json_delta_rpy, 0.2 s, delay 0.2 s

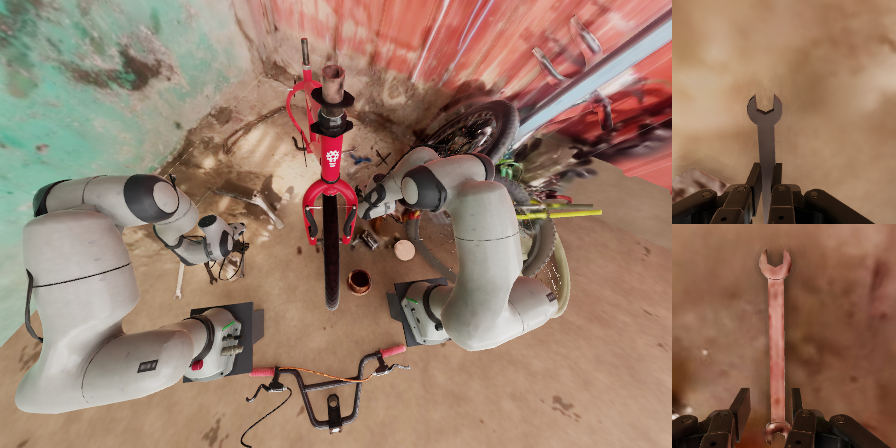R 502 -295 53, -1 0 -100, 96 -29 -1, 36. L 333 426 32, -18 0 -98, -1 -100 1, 12. Camera 102 -11 1106, 30 -9 -95, -12 -99 6

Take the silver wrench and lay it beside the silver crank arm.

{"right": {"position": {"x": 0.0, "y": 0.6, "z": -4.3}}, "left": {"position": {"x": 0.3, "y": 0.6, "z": -1.4}, "grip": 0.00}}
